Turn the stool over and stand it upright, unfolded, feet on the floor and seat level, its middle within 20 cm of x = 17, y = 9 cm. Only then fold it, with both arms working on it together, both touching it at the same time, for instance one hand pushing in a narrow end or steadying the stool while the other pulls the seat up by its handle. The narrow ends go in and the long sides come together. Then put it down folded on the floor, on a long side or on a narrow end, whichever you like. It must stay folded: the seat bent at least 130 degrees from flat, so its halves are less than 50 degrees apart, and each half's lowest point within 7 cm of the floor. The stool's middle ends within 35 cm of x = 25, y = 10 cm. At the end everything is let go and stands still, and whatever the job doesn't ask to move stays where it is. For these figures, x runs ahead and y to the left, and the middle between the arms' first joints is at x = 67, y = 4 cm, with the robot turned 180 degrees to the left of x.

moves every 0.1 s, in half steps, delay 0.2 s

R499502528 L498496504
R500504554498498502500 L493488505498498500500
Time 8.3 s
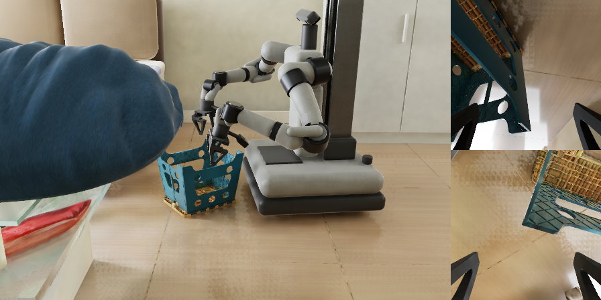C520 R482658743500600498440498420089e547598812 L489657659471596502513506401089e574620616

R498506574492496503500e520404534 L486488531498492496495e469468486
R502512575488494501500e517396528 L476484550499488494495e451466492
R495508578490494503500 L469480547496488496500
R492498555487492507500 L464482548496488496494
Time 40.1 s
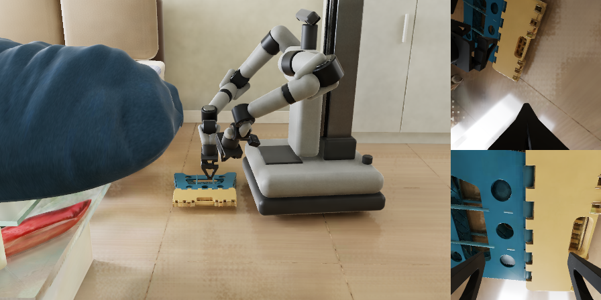C520 R486687697499599517505517402078e516604767 L500653645477585548533553422000e577564604

R496500504
R496500502
R496498502
hold
hold
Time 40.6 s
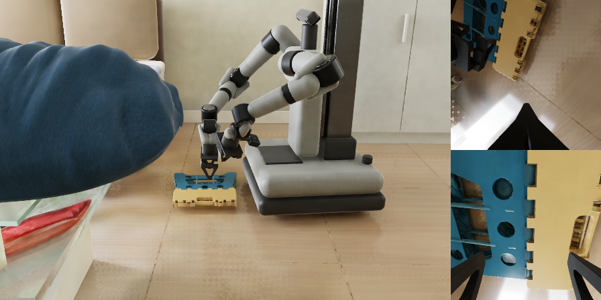C520 R485687697499598517504517402078e515603767 L500653645477585548533553422000e577564604

hold
hold
hold
hold
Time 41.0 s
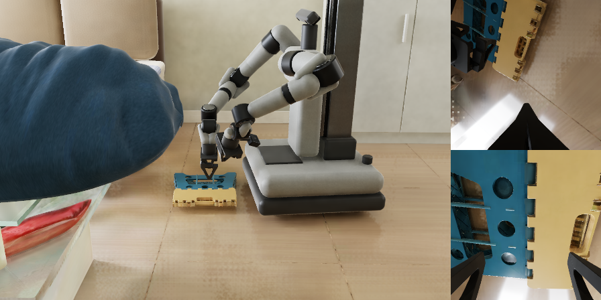C520 R485687697499598517504517402078e515603767 L500653645477585548533553422000e577564604

hold
hold
hold
hold
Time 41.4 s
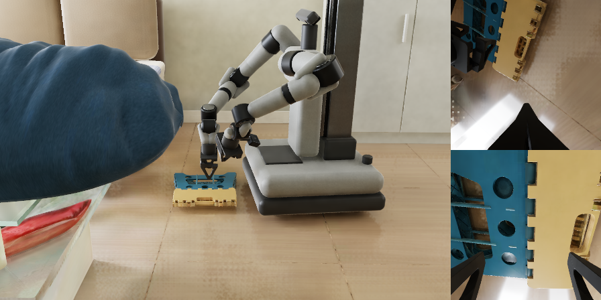C520 R485687697499599517504517402078e515603767 L500653645477585548533553422000e577564604

hold
hold
hold
hold
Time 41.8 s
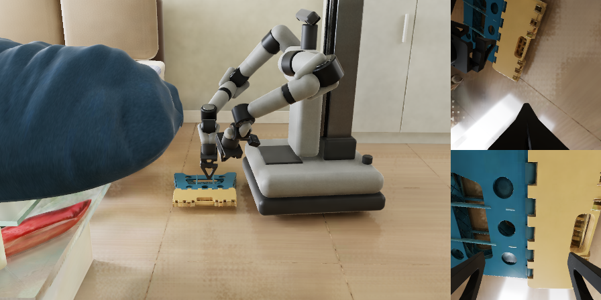C520 R485687697499599517504517402078e515603767 L500653645477585548533553422000e577564604

done
